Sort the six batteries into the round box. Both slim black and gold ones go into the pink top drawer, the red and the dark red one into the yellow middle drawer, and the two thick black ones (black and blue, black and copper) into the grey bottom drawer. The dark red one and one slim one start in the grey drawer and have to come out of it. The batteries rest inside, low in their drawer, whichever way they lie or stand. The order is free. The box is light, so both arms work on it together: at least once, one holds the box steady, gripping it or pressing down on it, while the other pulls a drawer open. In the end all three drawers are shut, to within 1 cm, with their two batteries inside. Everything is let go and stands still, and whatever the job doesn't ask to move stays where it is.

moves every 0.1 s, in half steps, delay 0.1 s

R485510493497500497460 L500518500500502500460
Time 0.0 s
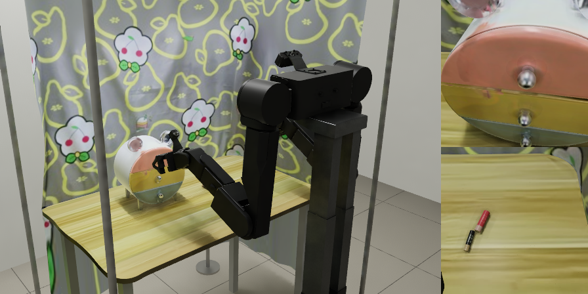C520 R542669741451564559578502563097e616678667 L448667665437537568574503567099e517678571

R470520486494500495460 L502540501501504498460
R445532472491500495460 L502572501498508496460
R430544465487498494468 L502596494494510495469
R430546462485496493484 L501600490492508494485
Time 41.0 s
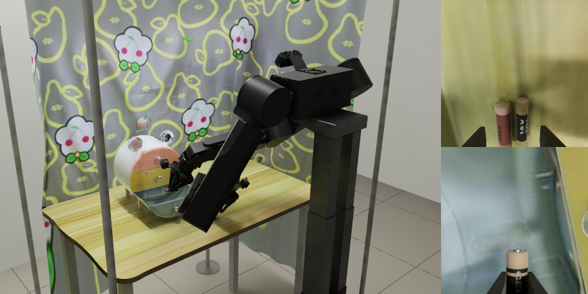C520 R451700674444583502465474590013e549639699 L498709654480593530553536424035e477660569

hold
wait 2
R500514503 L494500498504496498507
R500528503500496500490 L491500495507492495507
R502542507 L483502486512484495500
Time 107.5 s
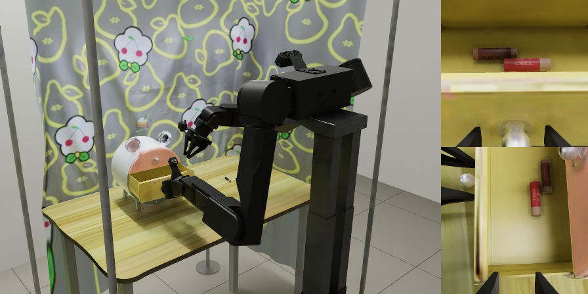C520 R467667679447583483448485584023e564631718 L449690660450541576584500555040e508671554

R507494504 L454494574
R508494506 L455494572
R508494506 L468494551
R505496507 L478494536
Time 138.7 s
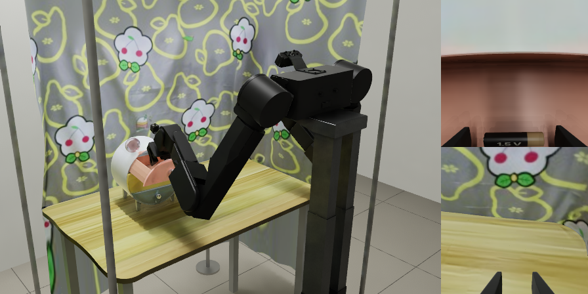C520 R532648742434540564570500572019e615676676 L441671673468582548584501555055e478663581

L502470501521500512500e498496472
L501460498524502521500
L509446489528498513500
L511440478529496506500
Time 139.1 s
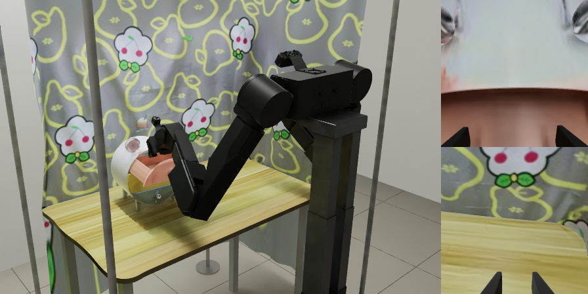C520 R532648742434540564570500572019e615676676 L440662675460568561584500555055e478662577

L526428454528494498500
L545436428519492490500
L559466424512496495500
L560488435510498501500e539508431
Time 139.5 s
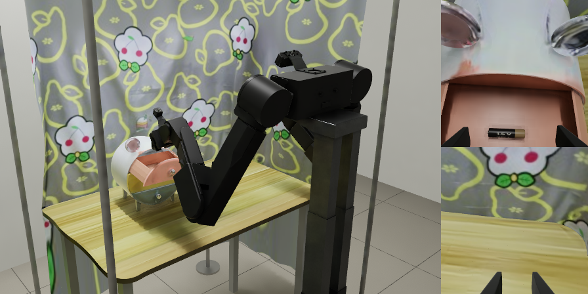C520 R532648742434540564570500572019e615676676 L445651667459560569581489557055e482664571

L560504438e544506430
L542504457
L540504458504498501500
L544508448507496504500
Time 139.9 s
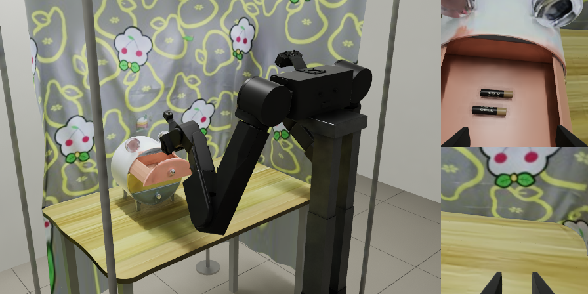C520 R532648742434540564570500572019e615676676 L454650658459556571581487557055e490666558

L560518435504496501500
L546538442505500507500
L525544455508500515500
L518558457499498507500
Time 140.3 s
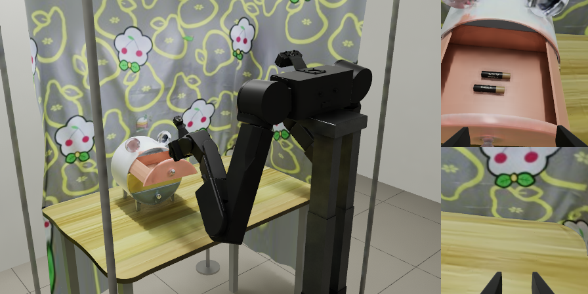C520 R532648742434540564570500572019e615676676 L462653650455549575582489556055e499666548

L503554471498500506486
L491546479499500510486
L491552477496498507492
L494548476495498506500
